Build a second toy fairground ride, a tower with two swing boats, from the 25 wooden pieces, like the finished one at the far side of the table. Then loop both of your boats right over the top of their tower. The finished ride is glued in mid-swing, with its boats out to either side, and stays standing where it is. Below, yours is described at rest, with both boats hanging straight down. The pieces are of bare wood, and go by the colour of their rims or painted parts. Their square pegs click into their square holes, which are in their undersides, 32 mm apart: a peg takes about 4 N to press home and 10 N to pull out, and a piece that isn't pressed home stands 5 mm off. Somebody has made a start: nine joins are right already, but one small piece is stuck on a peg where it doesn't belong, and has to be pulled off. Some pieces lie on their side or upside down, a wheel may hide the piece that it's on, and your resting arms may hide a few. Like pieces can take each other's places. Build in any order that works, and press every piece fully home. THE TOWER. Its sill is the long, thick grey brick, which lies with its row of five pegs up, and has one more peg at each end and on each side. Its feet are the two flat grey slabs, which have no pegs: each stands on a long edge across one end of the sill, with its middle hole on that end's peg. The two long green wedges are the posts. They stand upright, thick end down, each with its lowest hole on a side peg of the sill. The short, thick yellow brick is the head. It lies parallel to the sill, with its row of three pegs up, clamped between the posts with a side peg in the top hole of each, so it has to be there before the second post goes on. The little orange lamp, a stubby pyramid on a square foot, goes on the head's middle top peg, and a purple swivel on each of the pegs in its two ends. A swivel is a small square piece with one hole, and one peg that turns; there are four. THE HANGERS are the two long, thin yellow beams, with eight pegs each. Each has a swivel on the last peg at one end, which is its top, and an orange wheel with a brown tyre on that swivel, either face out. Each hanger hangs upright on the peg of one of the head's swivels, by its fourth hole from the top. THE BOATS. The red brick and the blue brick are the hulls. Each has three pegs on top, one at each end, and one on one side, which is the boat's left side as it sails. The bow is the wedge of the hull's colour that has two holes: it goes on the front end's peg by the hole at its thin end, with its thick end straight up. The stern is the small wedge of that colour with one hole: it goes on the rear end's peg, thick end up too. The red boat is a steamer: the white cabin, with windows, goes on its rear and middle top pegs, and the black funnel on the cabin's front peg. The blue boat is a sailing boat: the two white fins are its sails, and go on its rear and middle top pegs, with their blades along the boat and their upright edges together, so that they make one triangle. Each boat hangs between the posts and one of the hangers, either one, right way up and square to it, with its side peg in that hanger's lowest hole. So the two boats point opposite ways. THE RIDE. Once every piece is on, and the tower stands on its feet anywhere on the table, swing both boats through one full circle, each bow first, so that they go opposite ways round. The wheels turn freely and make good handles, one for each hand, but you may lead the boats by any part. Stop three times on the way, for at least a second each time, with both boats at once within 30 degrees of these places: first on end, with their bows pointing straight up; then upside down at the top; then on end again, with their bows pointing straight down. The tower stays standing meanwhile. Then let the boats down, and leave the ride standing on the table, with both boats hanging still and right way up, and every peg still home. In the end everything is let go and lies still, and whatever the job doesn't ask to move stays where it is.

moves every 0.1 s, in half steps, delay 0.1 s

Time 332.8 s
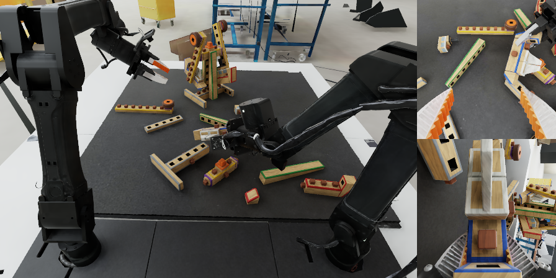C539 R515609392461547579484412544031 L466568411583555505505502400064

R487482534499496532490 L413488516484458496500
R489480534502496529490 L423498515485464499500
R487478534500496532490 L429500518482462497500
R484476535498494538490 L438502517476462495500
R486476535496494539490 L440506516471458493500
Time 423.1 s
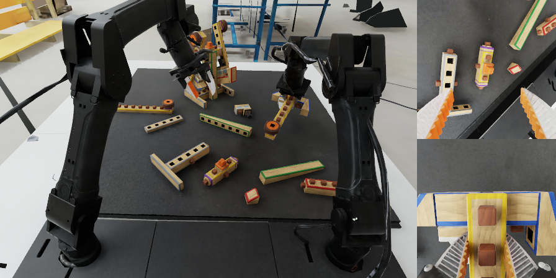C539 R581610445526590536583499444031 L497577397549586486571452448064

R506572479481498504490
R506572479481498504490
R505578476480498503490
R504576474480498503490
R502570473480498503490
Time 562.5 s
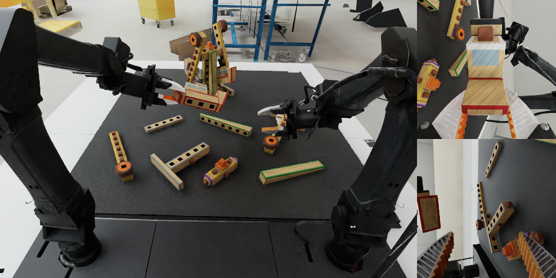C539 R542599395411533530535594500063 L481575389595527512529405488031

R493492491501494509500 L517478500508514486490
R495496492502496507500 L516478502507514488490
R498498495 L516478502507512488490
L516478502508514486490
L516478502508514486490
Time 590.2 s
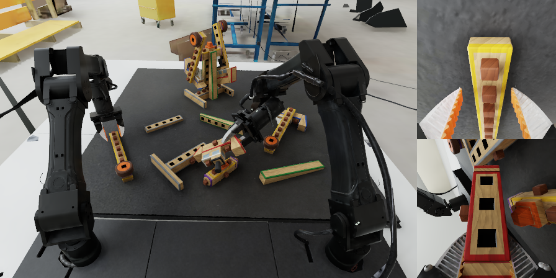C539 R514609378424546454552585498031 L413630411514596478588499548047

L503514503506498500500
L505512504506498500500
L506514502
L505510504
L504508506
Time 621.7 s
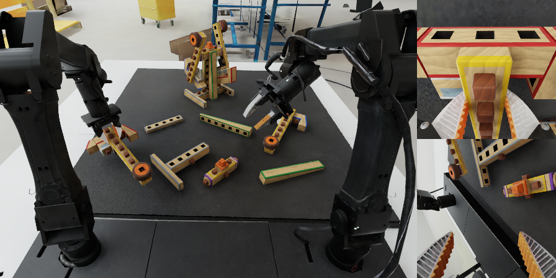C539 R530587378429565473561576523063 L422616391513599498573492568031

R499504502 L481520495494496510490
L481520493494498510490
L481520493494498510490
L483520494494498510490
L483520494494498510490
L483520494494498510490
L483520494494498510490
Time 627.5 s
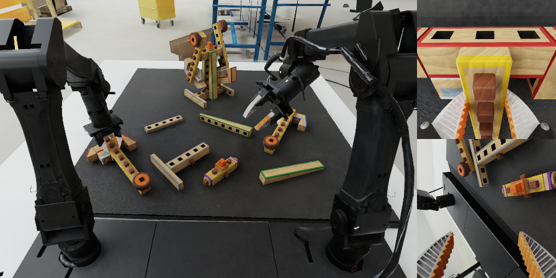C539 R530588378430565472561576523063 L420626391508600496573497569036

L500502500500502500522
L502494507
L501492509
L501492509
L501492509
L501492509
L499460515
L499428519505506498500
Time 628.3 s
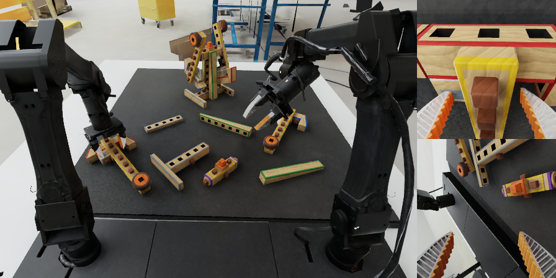C539 R530588378430565472561576523063 L420627390507600494573499569063

L503410531510520497500
L510400536511536494500
L516408530511546494500
L522414528512552492500
L527424523512556492500
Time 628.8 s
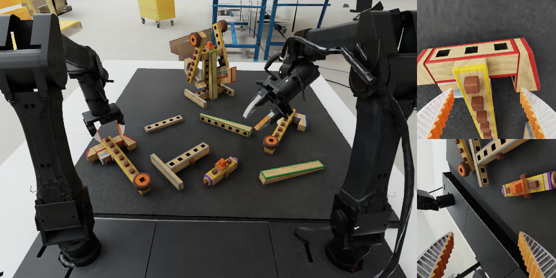C539 R530588378430565472561576523063 L418617398506600500581495558063

L534428524512560492500
L537430527514560491500
L540434528514560491500
L540440528512560490500
L542446529512562490500
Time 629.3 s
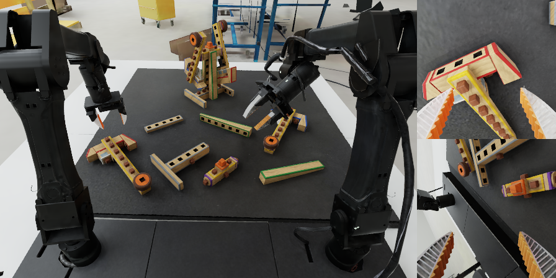C539 R530588378430565472561576523063 L420608404507600506595492530063

L542456529512562490500
L544468525510562491500
L546476526510562491500
L546476531510562491500
L545482534512562490500
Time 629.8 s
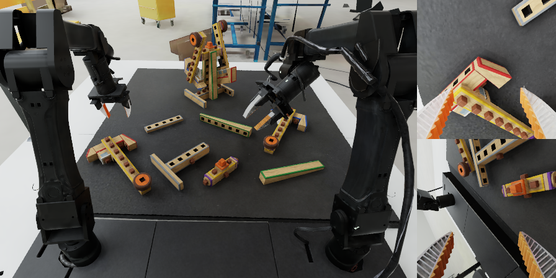C539 R530588378430565472561576523063 L424605411510599510599491496063

L545486534512562490500
L545494534512564492500
L547498539514564491500
L549502545516564491500
L550506549518564492500
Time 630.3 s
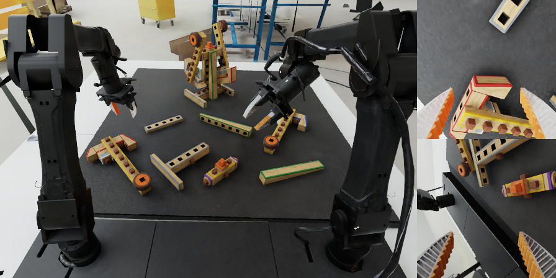C539 R530588378430565472561576523063 L428607416513599508592491463063

L549510555521562491500
L549512557523562490500
L549514557523562490500
L551514558525562490500
L543500551523548492500
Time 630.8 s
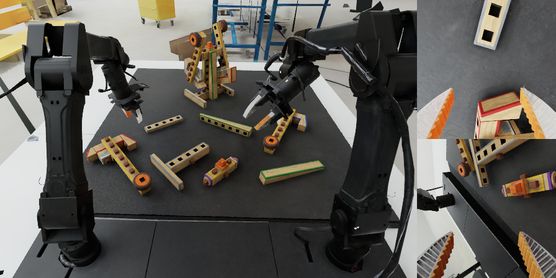C539 R530588378430565472561576523063 L433615421516598507575492434063

L541500544519536490500
L539500538517526489500
L537504538517522489500
L536506533515520489500
L536504529512516490500
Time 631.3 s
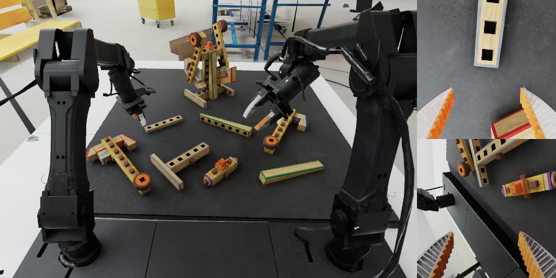C539 R530588378430565472561576523063 L435620426517598509563496422063

L534504522511514489500
L535506520509514488500
L534506517509514488500
L533510515506514490500
L534506513506512490500
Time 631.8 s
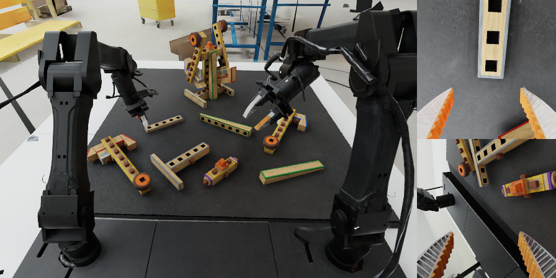C539 R530588378430565472561576523063 L436623428518598511559498419063

L532502510504510489500
L531496508504508489500
L529494507504508489500
L528492506504508489500
L528492506504508489500
L528492506504508489500
L528492504504508489500
L528492504504508489500
L528492504504508489500
L528492504504508489500
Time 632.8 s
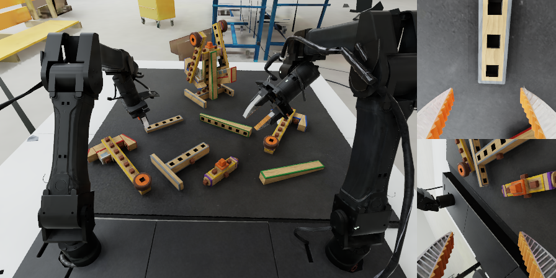C539 R530588378430565472561576523063 L437625429518598511558499418063

L528492504504508489500
L524492505504506491500
L520492503503504493500
L519492505503504493500
L519492505503504493500
L519492505503504493500
L518492505503504493500
L518492505503504493500
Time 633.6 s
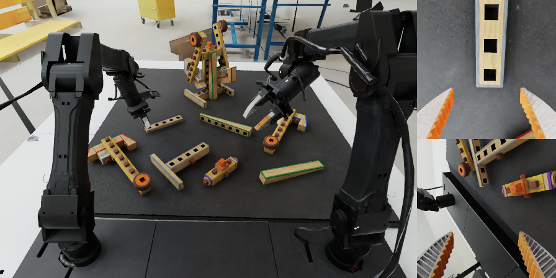C539 R530588378430565472561576523063 L438625429520597511557498418063

L516492504502504494500
L514492503502504494500
L513492505502504494500
L511492504502504494500
L510492506504504495500
L510492506504502495500
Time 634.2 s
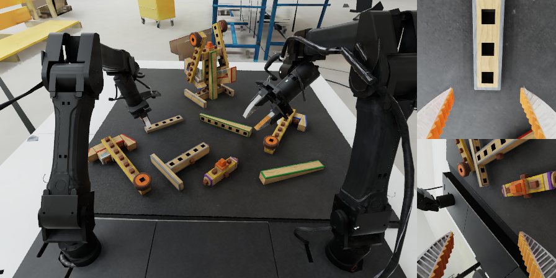C539 R530588378430565472561576523063 L439625429521597511556497417063

L510492506
L511492504
L509492504
L509492504
L509492504
L507494503
L507494503
L507492503
L507494503
L507494503
L507494503
L507494503
L509502504501502496483
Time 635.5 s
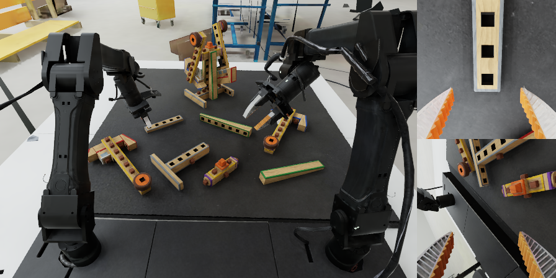C539 R530588378430565472561576523063 L440625429522597511556497417063

L512510507501500496483
L512512507501500496490
L513518505
L513520505
L513522505501498496500
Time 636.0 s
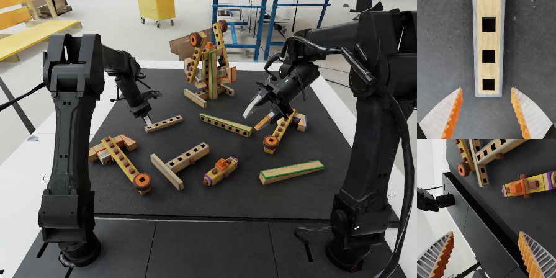C539 R530588378430565472561576523063 L440626430522597512555498417047

L511518504
L510516502
L509514504
L507512503
L508510501
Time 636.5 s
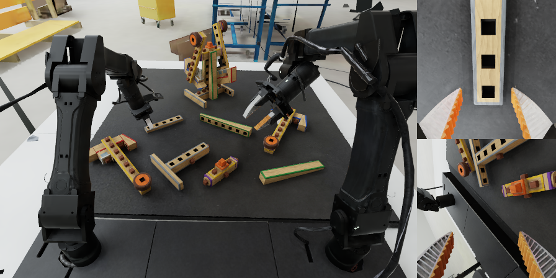C539 R530588378430565472561576523063 L441628430522597513555499416047

L508508501
L506506500
L506506500
L507506498
L506504500
L507504498
L507504498
L507504498
L507504498
L507504498
L506504500
L504504500
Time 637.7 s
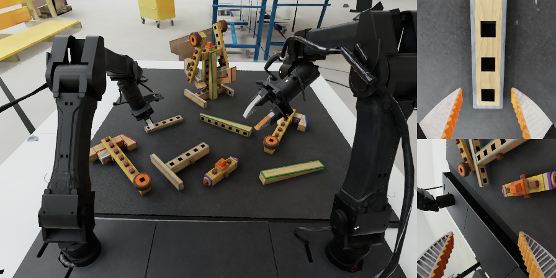C539 R530588378430566472561576523063 L442629430523596513555498417047

hold
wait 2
L500506500
L502510501
L504516501
L503520503
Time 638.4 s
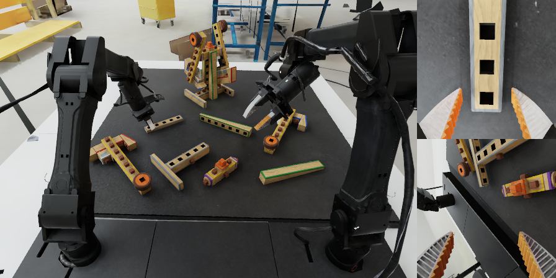C539 R530588378430566472561576523063 L442630431524596513556498417047

L503516503
L503516503
L503514503
L503510503
L503508503
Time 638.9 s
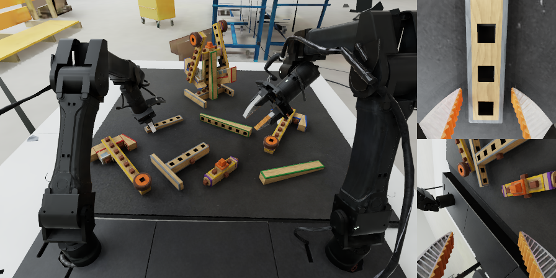C539 R530588378430566472561576523063 L443633431524596513556497417047

L501506503
L501504503
hold
hold
hold
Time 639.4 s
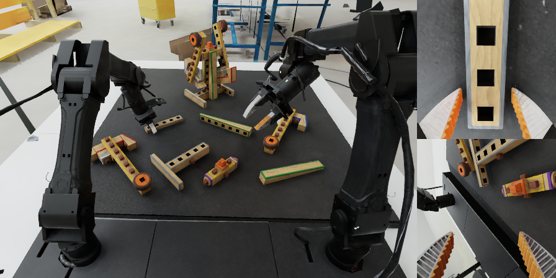C539 R530588378430566472561576523063 L443634431524596513556497417047

R497508514516500502500 L500500500501500498473
R495514530532498506500 L500500500501500498473
R491518546546498509500 L500500500501500498486
R490514554554498510500 L498500499500500500490
R488502560561496513500 L498500499500500500490
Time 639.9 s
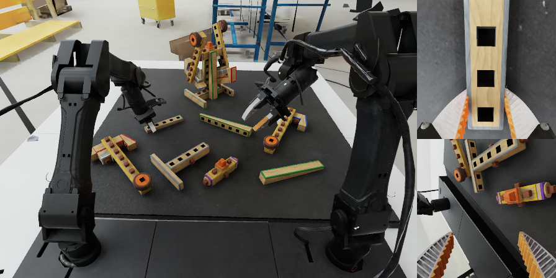C539 R529591382429567478561574529063 L443634431524596513556497417031

R486494563567496515500 L498500499500500500490
R484488563569496516500
R482482564571494517500
R481474566571494517500 L499476502
R481468566573492517500 L499454502
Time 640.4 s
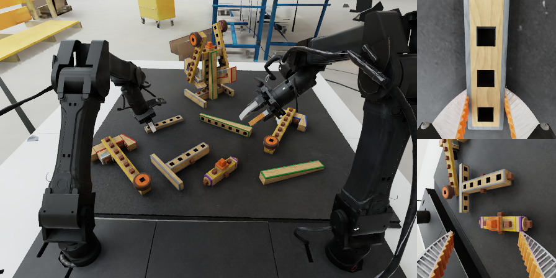C539 R528594390426568497558565550063 L444634431524596513556497417031

R483464560571492517500 L506424502499496497490
R483462556566492517500 L513396501500492494490
R484460547559492514500 L516388502500490494490
R484458547561492515500 L532378495499482487490
R483458543561492515500 L544366491499474480490
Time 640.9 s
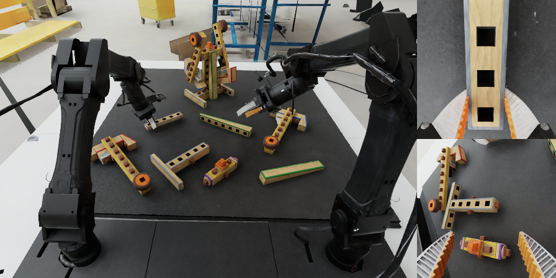C539 R527593397423563514554551567063 L445630431526596511559494419031

R486458537557492513500 L544368491501474481490
R485454539561492515500 L551366490499470476490
R484452541565492514500 L556366489496464473490
R485454533557492513500 L544388491498472478490
R485450533561492513500 L549384484494470476490
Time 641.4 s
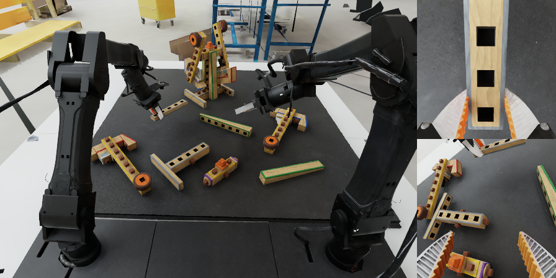C539 R526593402421555526551537578063 L453617430535593512570482431031

R485446533568490513500 L552378481493466474490
R486450525558490511500 L542386486495472479490
R487444523562490511500 L548378482495470474490
R488442521568490511500 L551374479492468471490
R487446512575490512500 L558368471486464469490
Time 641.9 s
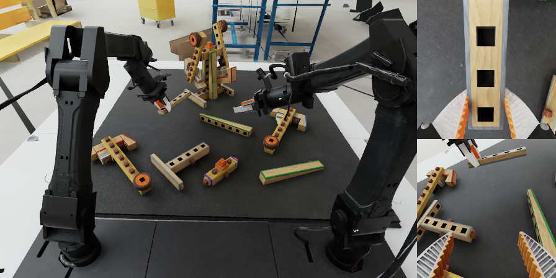C539 R525592405418546535548521585063 L461608427545589511578468446031

R488442510579490513500 L564364467483462466490
R489434506583490513500 L565366465481462467490
R489426500585490513500 L562370462479462466490
R490420492587490512500 L560376461474462467490
R491416484588490510500 L558382460472464466490
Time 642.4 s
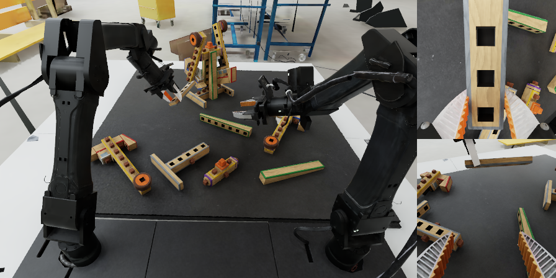C539 R524594404416531544546498589063 L473596422557582510580447471031

R490412475588490510500 L557388458470466467490
R490408466588490510500 L555390457470466467490
R467408474583492508500 L553392456469468469490
R444410483578492509500 L551396455467470470490
R452422492562494507500 L550410453464472471490
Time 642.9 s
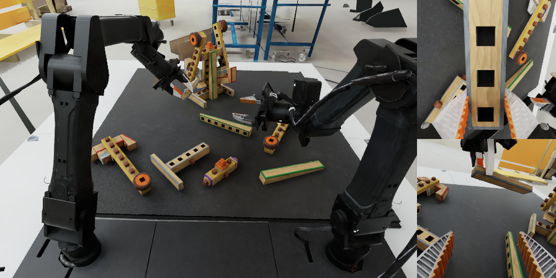C539 R522588399412512547542470586063 L483587416569572506572431501031

R478448500545502506500 L548422452460474472490
R502464507531508503500 L547428451457474473490
R505472508525510503500 L546428453459476473490
R506476507521510502500 L545428455458478475490
R508480507518508503500 L544428457460478476490
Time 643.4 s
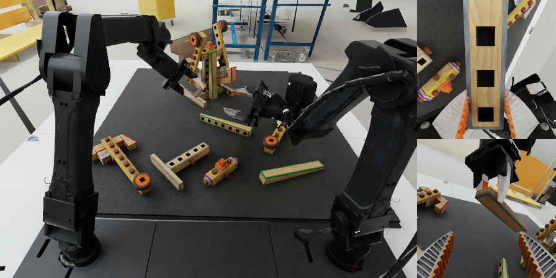C539 R516583397410502543539458582063 L492582410577563498560428534031

R508482507516508502500 L544428459460480476490
R509482505516508502500 L541430460460482476490
R507482505516508502500 L530430473476486480490
R507482505516508502500 L526432476479488483490
R505482504516508502500 L522432476480490484490
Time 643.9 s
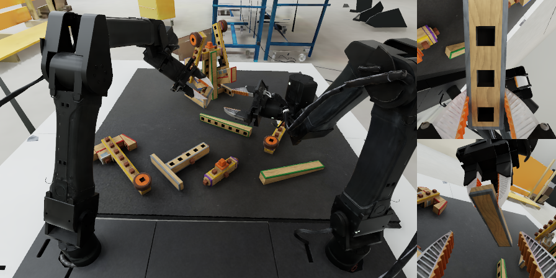C539 R516582398410502544539457582063 L500580404583554490548437561031

R507482505515508501500 L523432474480492484490
R507484505515508501500 L518436477489494485490
R507484505515508501500 L515438478492496486490
R507484505515508501500 L515440478492496488490
R507482505515508501500 L515436478492496488490
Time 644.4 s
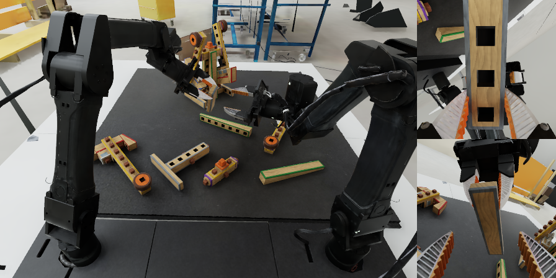C539 R516582398410502544539457582063 L503579402586549487542446573031

R507484505515508501500 L516438476490496488490
R507484505515506501500 L516438476490496488490
R505484504515506501500 L510440480496498488490
R506484502515506501500 L506440485504500489490
R504484501513506501500 L503442486508500490490
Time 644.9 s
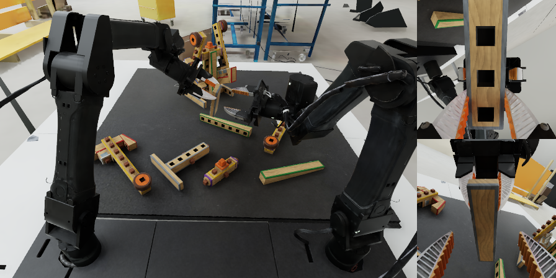C539 R516582398410502545539456581063 L505577400588545484538454580031

R506486502512506502500 L502444488510500491490
R506484502512506502500 L501446487512502492490
R506484502512506502500 L502444490512502492490
R506484502512506502500 L501446487512502492490
R505486504512506502500 L500446489512502492490
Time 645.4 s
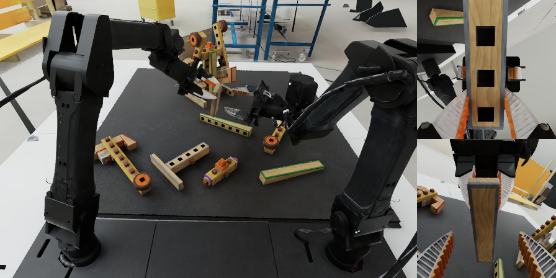C539 R516582398411501545540456581063 L506577399588545484537455581031

R506486502512504502500 L500446489512502492490
R506486502512504502500 L500446489512502492490
R504486501510504502500 L500446489514502492490
R502488501510504502500 L500446489513502494490
R502488501510504502500 L500446489513502494490
R504488501510504502500 L500446489513502494490
R506488502510504502500 L500446489513502494490
R504488501510504502500 L502446490514502492490
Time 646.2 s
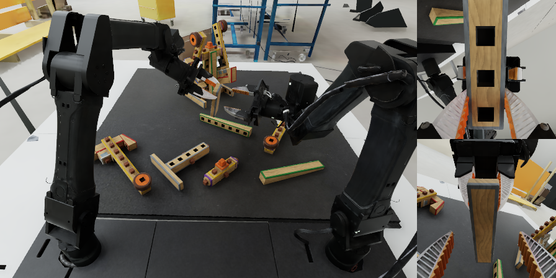C539 R517582398411501545540455580063 L506577399588544484537455581031

R504488501510504502500 L501450492511502494490
R502488501510504502500 L501458492511502494490
R504488501510504502500 L501462492508502495490
R504488501510504502500 L502462494508502495490
R504488501510504502500 L501462492508502495490
R504488501510504502500 L500462494508502495490
R504488501510504502500 L502462494508502495490
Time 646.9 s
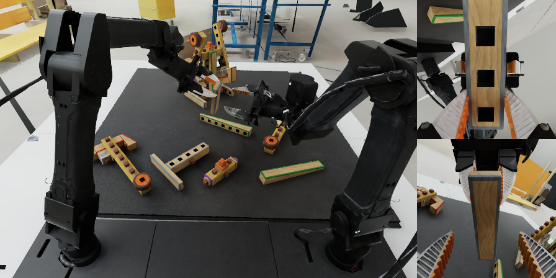C539 R517582398411501545540455580063 L506575399588544485537453580031

R504490501508504501500 L502462494508502495490
R503492503506504500500 L502462494508502495490
R501494503 L502462494508502495490
R501494503 L502462494508502495490
R502494501 L500462494508502495490
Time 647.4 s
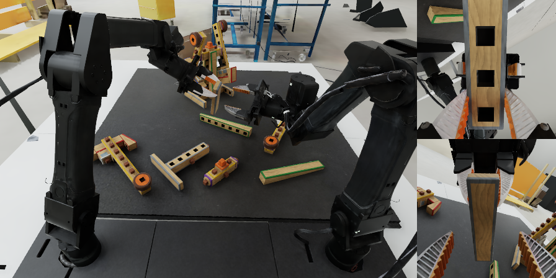C539 R517581398411499546541454578063 L506575399589544485537453580031

R502494501 L500468494508502495490
R502494501 L500480496
R502494501 L499494497
R502494501
R500494500
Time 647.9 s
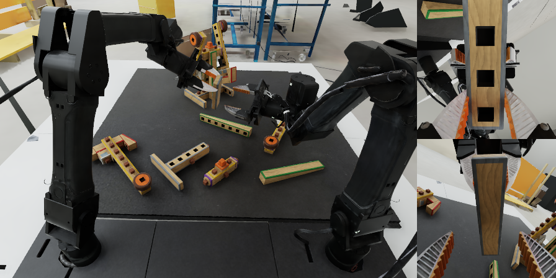C539 R517581398411499546541453578063 L506570398590542486536449578031

R488494510
R476492519505500498500
R467492526
R461494528
R467500526
R472504522
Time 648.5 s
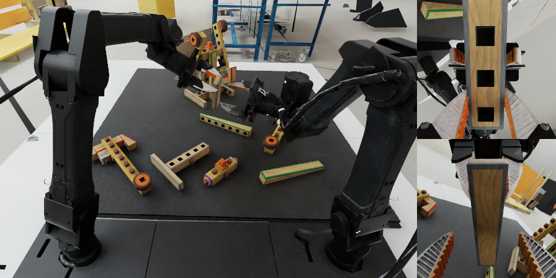C539 R513580400411498546541450576063 L506570398590542486536448578031

R478502519
R478502519
R478504519
R476504517
R479506516
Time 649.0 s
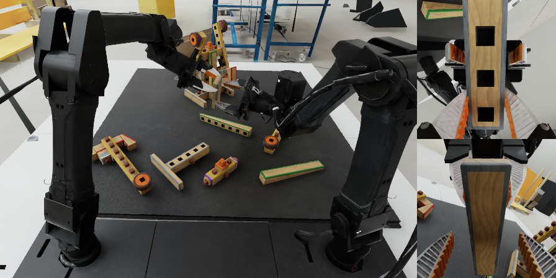C539 R510579402412498547542450576063 L506570398590542486537449578031

R482504514
R486506514
R489506511
R490506509
R490506509494498500500
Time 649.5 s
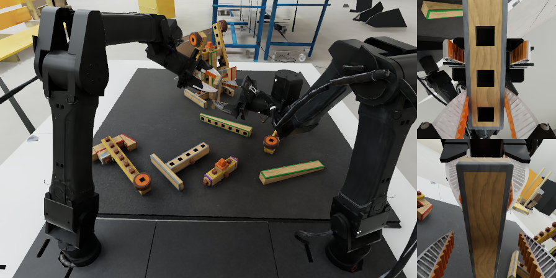C539 R508580403412498547542450576063 L506570398590542486537449578031

R490506509
R490504509
R490504509
R490502509
R491504507
R491504507
R491504507
R491504507
R491504507
R491504507
R492504505
R493504502
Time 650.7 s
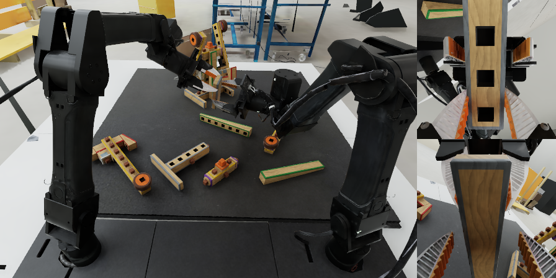C539 R508580404412498547542450576063 L506570398590542486537449578031

R496504500
hold
hold
hold
hold
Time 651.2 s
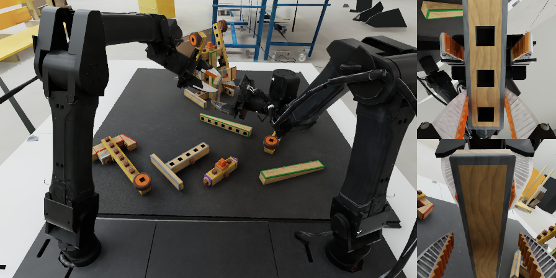C539 R507580404412499547541451577063 L506570398590542486537449578031

hold
R500500500500500500460
R500500500500500500460
R500500500500500500475
R502498501500502500490
R502498501500502500490
